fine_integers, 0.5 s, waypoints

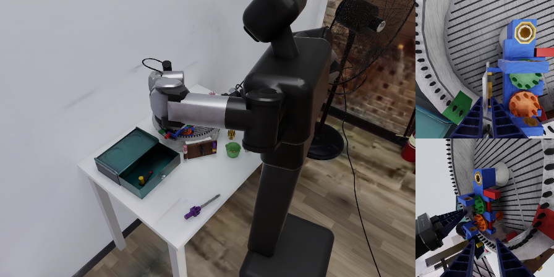R 298 -105 155, 77 35 -53, -51 -17 -84, 29. L 441 -15 121, 11 -25 -96, -92 -39 0, 13. Camera -151 858 1044, 31 -65 -70, -90 -44 1
29769,-10505,15458,-18158,12464,-6281,2925,44106,-1473,12096,24771,-16430,3443,1270

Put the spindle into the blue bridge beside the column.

24513,-14398,13534,-19094,14273,-2373,3378,43776,-1052,14013,24762,-16388,3428,1179
